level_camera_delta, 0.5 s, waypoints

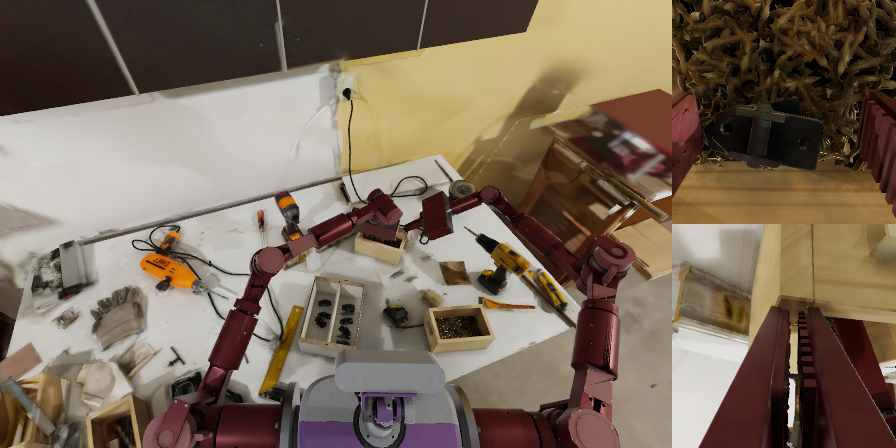R 260 933 763, -74 67 8, -12 0 -99, 2. L 137 973 744, 8 97 22, 94 0 -35, 57. Camera 1037, 0 77 64, 100 0 0

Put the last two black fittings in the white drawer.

R501502499501499498501 L502495497499500500501
